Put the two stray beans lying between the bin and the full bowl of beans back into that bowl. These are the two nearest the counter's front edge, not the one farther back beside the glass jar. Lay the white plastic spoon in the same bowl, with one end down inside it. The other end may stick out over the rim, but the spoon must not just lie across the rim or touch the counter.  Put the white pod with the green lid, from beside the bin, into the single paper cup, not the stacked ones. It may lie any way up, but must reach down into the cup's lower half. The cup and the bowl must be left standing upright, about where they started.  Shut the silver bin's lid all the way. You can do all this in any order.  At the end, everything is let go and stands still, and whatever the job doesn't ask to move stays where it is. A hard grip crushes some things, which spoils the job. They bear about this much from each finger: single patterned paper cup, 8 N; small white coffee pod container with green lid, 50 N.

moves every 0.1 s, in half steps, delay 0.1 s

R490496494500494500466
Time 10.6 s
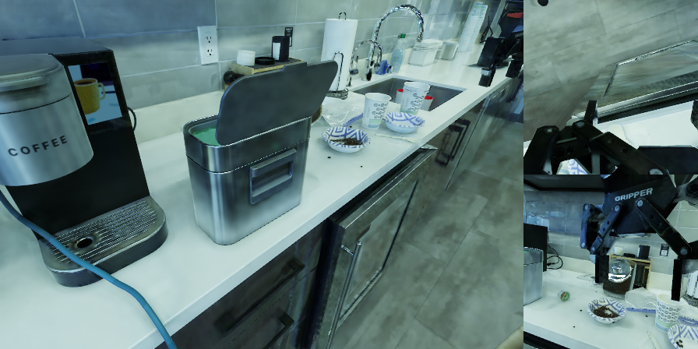C532 R637541412512599505409513461088e641448292

R478492490500490500466
R450480478502476499469
R428470464502466499479
R396456445503450501488
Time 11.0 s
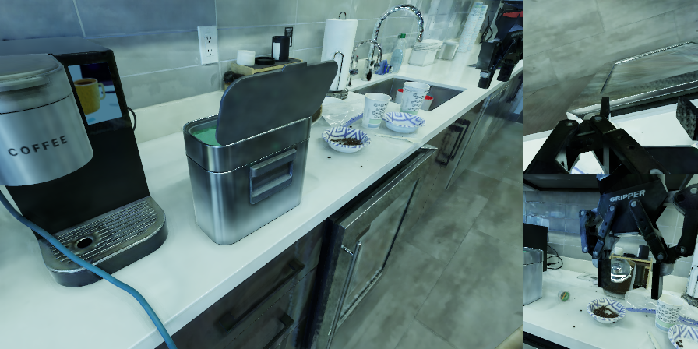C532 R634541412512599505411513456062e641448291

R378444430503442501500
R367438420503436501500
R362436416503434501500
R361440415501434502500
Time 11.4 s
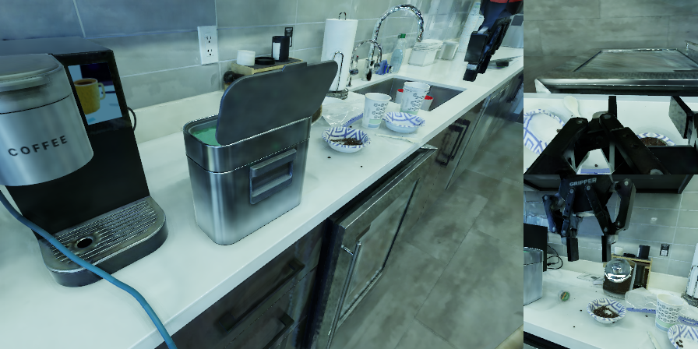C532 R618535406511599510425515436054e643449285

R362444416501434502500
R363448418501434502500
R364450422501432502500
R362450423501432502500
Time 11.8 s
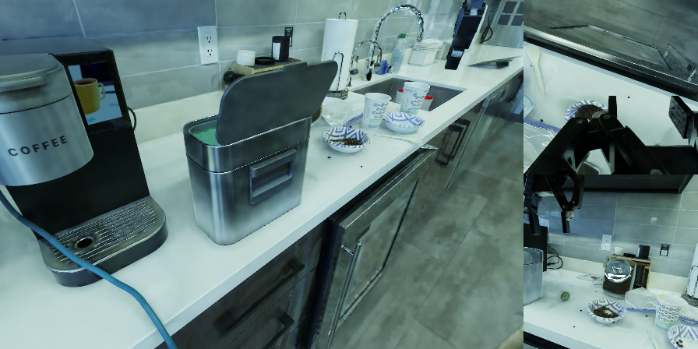C532 R592526393507599516454517413054e647451279

R361448426500432500500
R358448428500432500500
R357448431499430498500
R354452433499430498500
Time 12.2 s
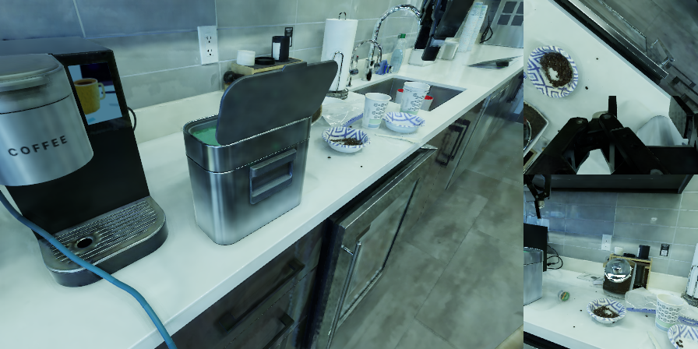C532 R571520382500598519487519403054e650451279

R350456435499428498500
R347462437498428497500
R343464439498426497500
R348468443498430497500
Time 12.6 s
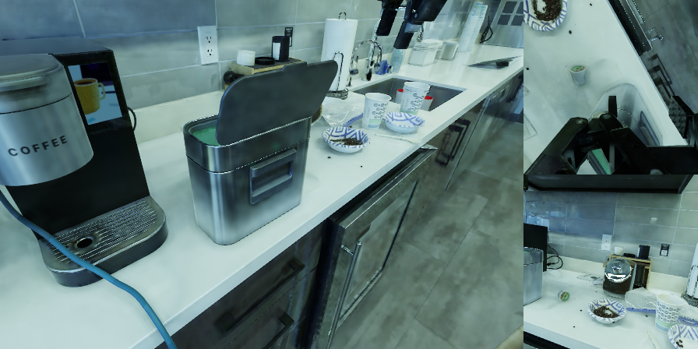C532 R549514371493598520523521405054e648450283

R354472449498434497500
R373476459498444497500
R390480467497452499500
R417484477497464499500
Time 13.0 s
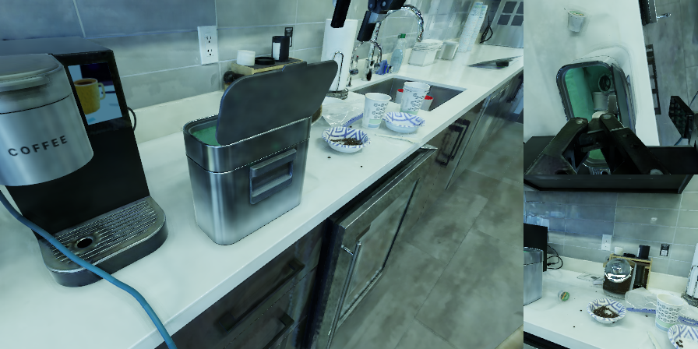C532 R530511362489598519552522417054e642448289

R438486485496474500500
R459486494497484502500
R473488497497492502500
R481488500498494501500
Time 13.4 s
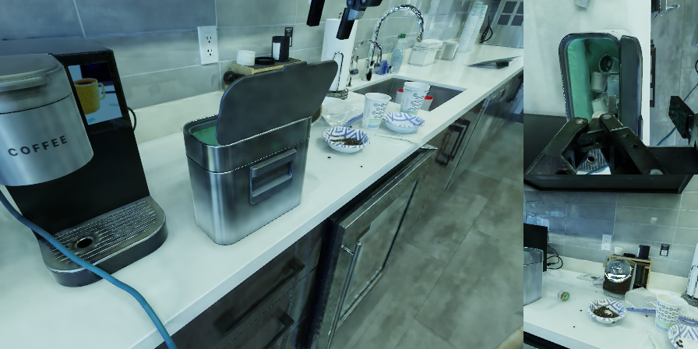C532 R523510360488598517561521424054e638448292

R485490497
R486490496
R486492496
R489492497
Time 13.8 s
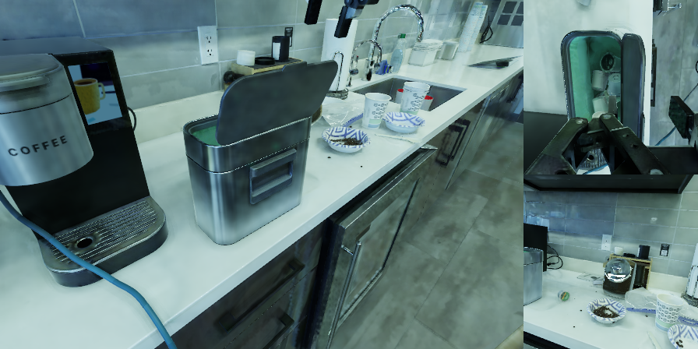C532 R522510360487598517562521425054e637448293

R492496498
hold
hold
hold
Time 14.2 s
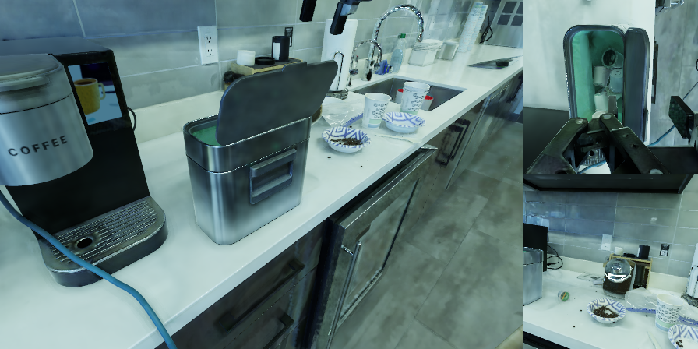C532 R520509359486598516563521425054e636448293

R504500500
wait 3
R503512501
R504524502
R506554503500498500500
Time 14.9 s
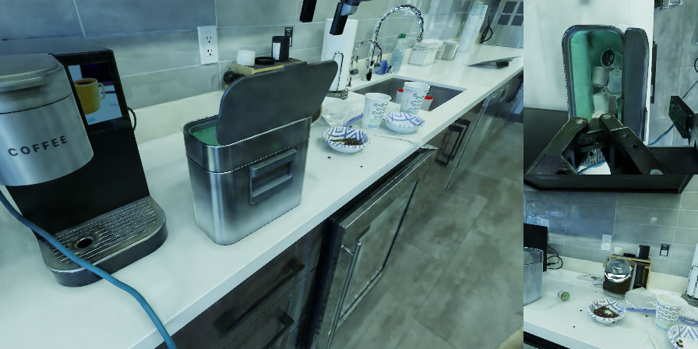C532 R520509359487598516563520425054e636448293

R508580505
R501592513501496502500
R497592518500494504500
R483570533496496500500
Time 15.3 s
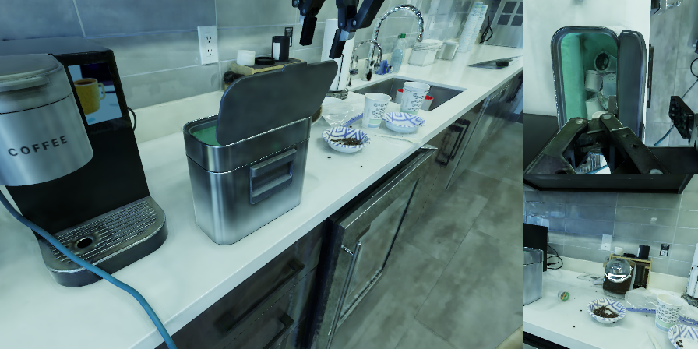C532 R521518359489598514565518426054e635448294

R469548546490498494500
R453528558488498491500
R438518569484500489500
R440524563483500487500
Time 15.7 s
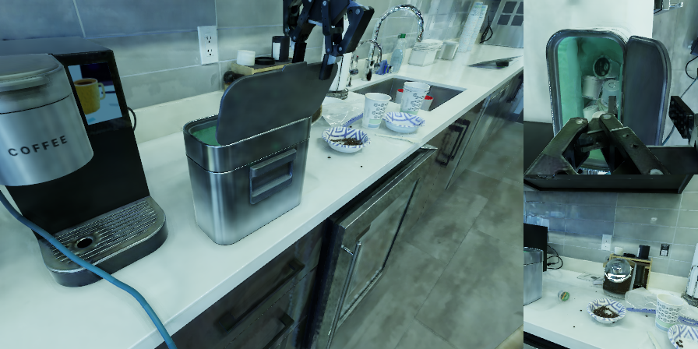C532 R518526364492599510566513426054e628448299

R443532557482500485500
R446542555482500485500
R447544552482500485500
R447548552485500486500
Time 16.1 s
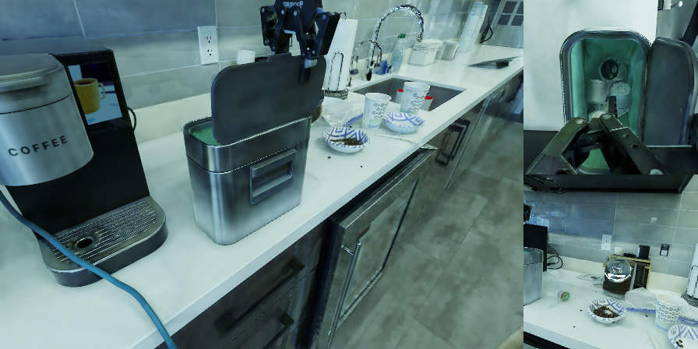C532 R512530372499600501567501426054e615452309

R449550551485500486500
R452552552490498492500
R453552553495498496500
R463538559
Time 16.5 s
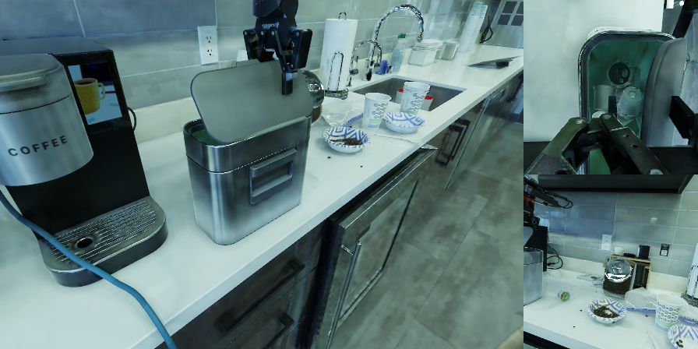C532 R506538378505600494567492426054e604458319

R473524560500498500500
R500506567
R526496571503496501500
R558488587504496502500
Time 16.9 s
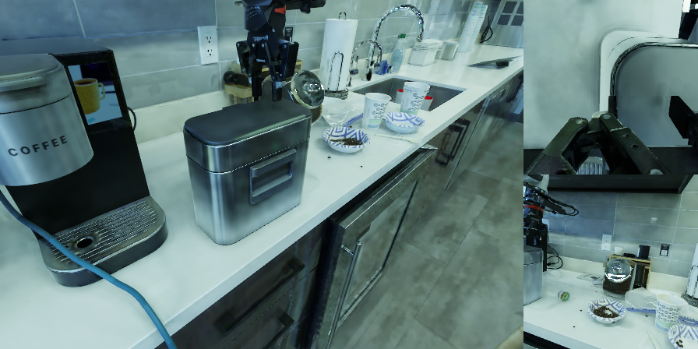C532 R503543386505600493568491427054e599462324

R580484599505494501500
R599500604505494501476
R608516601506494503476
R613548589506494503480
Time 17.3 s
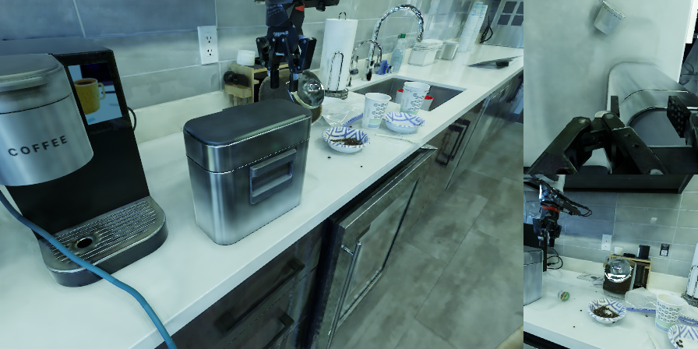C532 R515542402505600493570492429046e602462328

R610576577508492505488
R607602563508492505500
R605614552508492505500
R602618547508492505500
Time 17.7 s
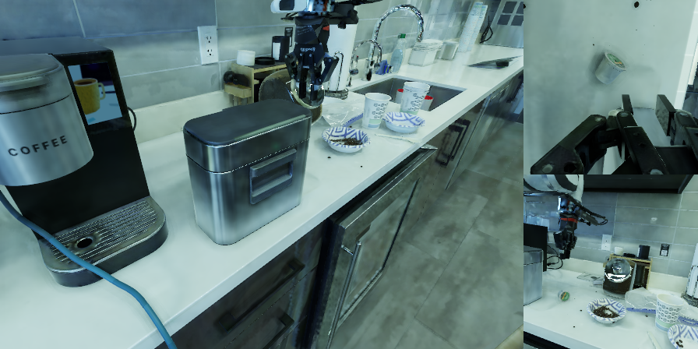C532 R531554416504600495572493431030e606462331

R599620546509494507500
R584620541509494507500
R572620536507494508500
R549610524506494506500
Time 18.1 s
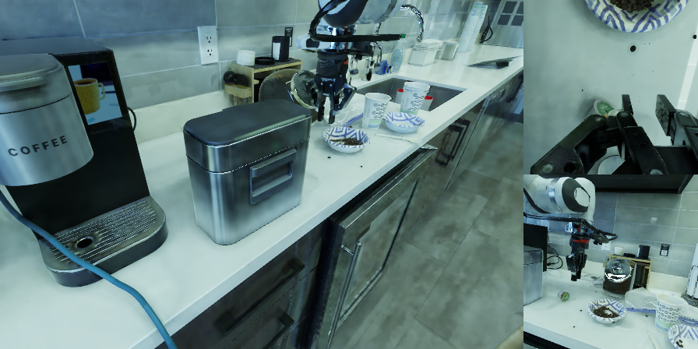C532 R545571424503600496574496433030e608463334

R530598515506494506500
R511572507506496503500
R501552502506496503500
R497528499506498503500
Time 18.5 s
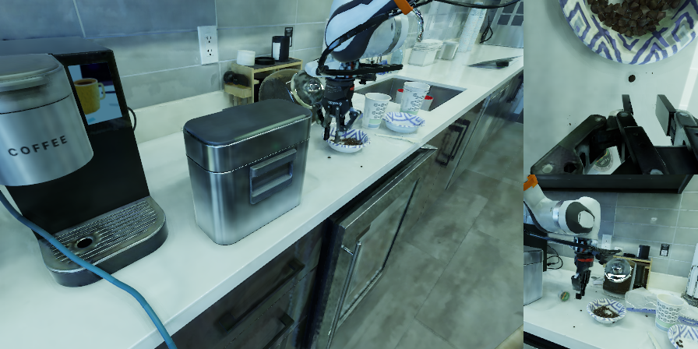C532 R551586427502600497576497435030e608465339

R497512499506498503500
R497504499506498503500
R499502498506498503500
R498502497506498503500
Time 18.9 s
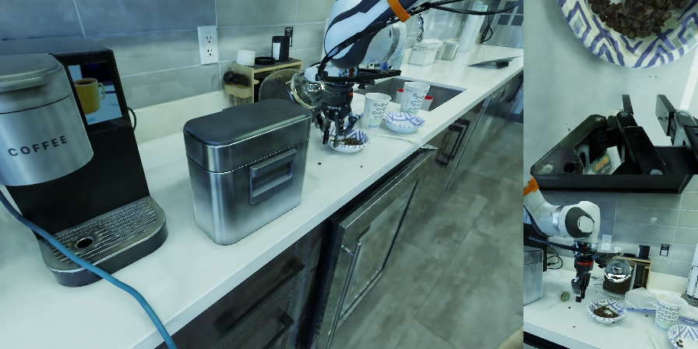C532 R551588427501600497576497435030e607466340

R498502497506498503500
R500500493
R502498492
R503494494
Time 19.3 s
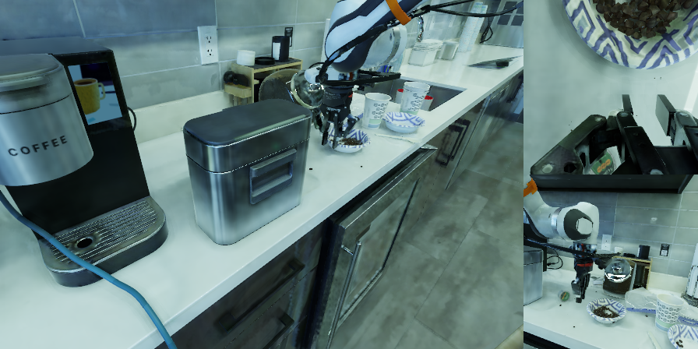C532 R550589427500600499576499436030e607466340

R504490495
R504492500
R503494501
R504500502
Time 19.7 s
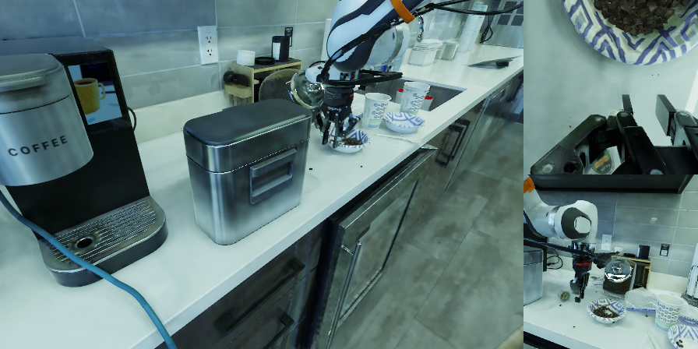C532 R550588426500600500577500436030e608465338

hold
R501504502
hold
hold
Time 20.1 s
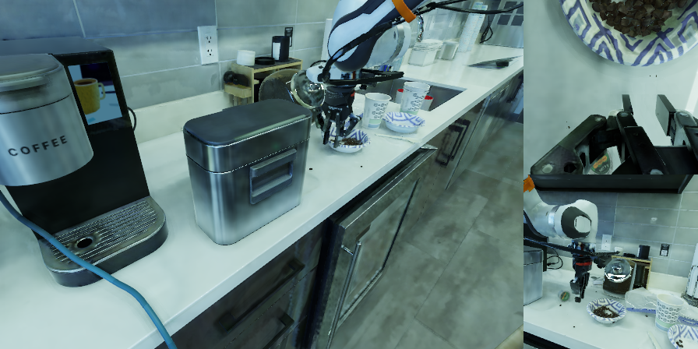C532 R551588426500600500577500436030e608465338

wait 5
R496502500499506498500
R492502498499512498500
R485502490499530498500
R477502485497544499500
R468502477497562499500
R460502472498574501500
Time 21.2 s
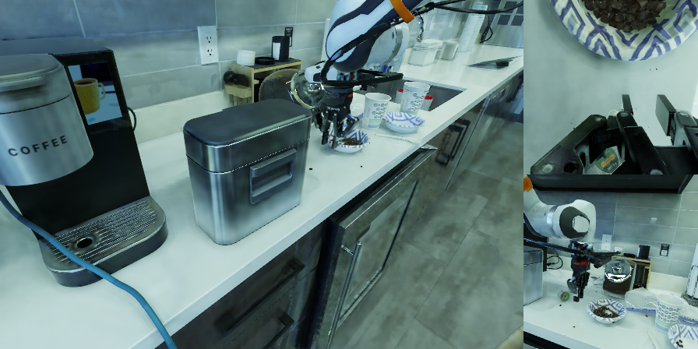C532 R549588425500600500568500426030e607465337

R456502465498584501500
R455502464498590501500
R455502464498592501500
R458502464498592501500
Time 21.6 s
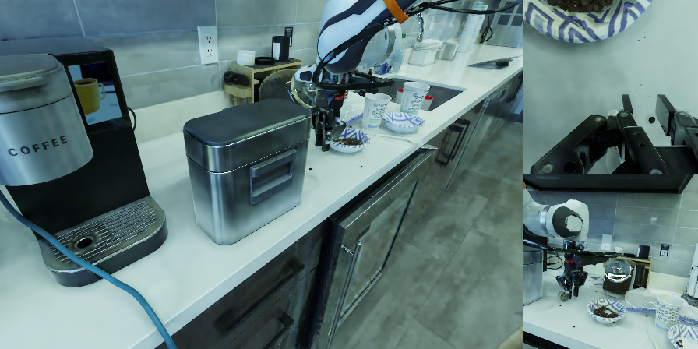C532 R542588420500600500533500406030e604465335

R462502467498588501500
R466502469498582501500
R471502475497570499500
R476504479497560499500
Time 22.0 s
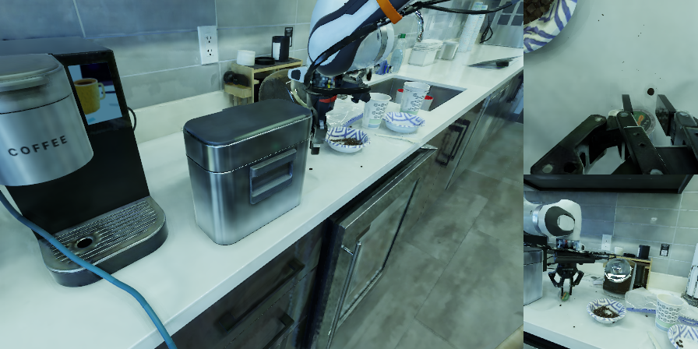C532 R536588416500600501492500400030e601465333

R484504484497544499500
R488504488497534499500
R493504492497522499500
R497504495497514499500
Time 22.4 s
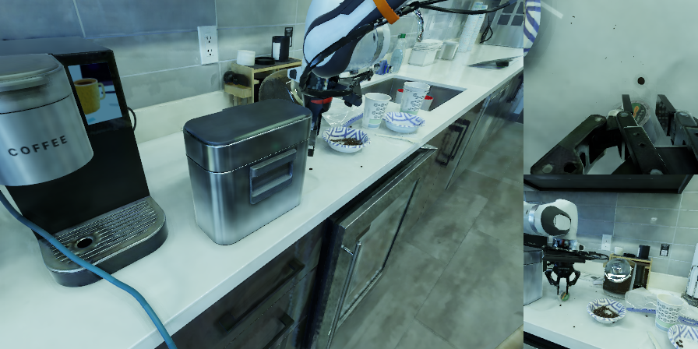C532 R534588413500600501472501404030e600465332

R498504497497510499500
R498504497497508499500
R498504497497506499500
R498504497497506499500
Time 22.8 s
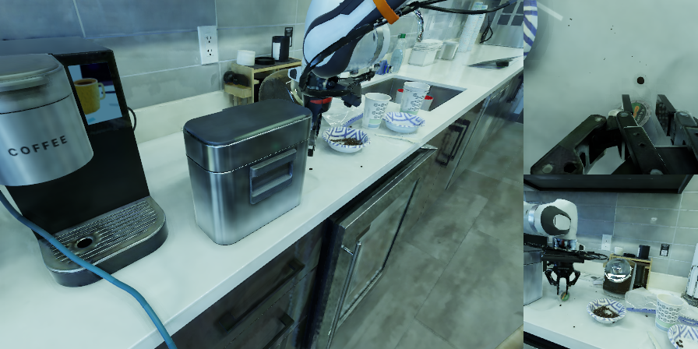C532 R534588413500600501470501405030e600465332

R498504497
hold
hold
hold
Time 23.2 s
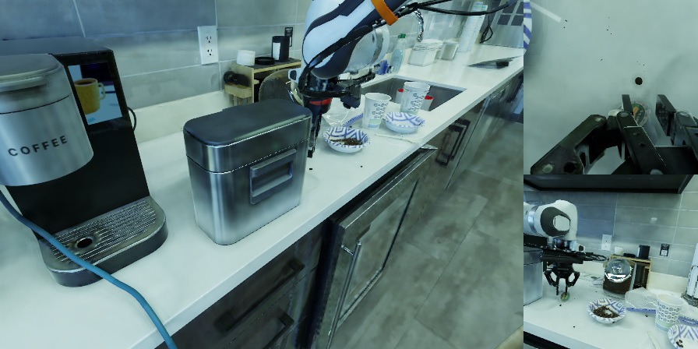C532 R534588413500600500468500405030e600465332

hold
R499498503
hold
hold
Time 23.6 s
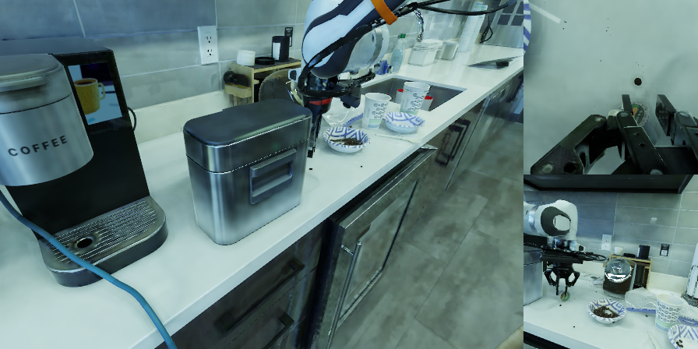C532 R534588413500600500467500405030e600465332

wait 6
R503510498
R506520494
R509542492
R513560490
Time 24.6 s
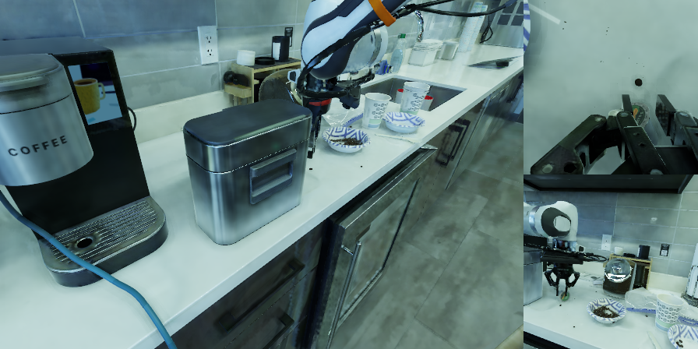C532 R534589413501600499467499406030e599466332

R511560491
R509554495
R503536498503498505500
R501522497503498505500
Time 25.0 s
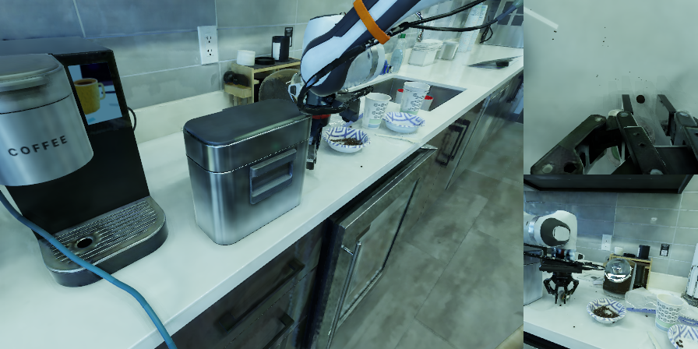C532 R535597412502600498467499406030e597468334

R499514498503498505500
R499510498503498505500
R499510498503498505500
R499512498503498505500
